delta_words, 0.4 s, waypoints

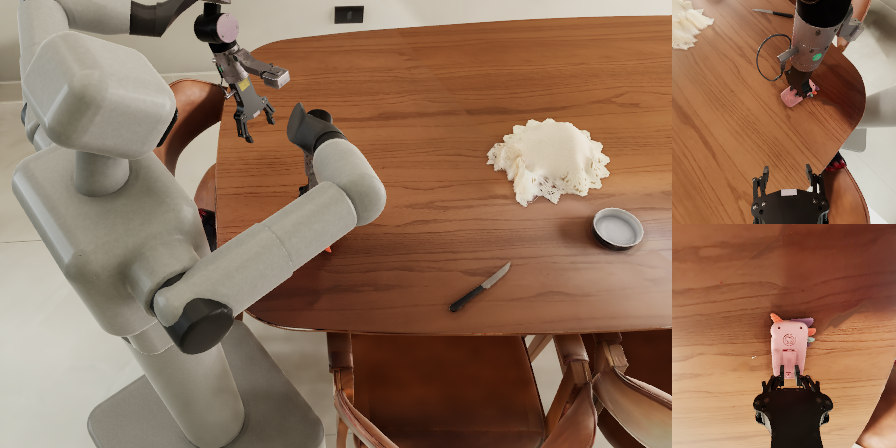R -43 1110 860, -2 100 3, -100 -2 4, 19. L -182 1005 1015, 27 94 -21, -60 0 -80, 70. Camera 1162, 0 81 59, 100 0 0

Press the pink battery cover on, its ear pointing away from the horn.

R down 8 away 4 tipaway 0 close 19 L right 0 tipaway 0 open 1
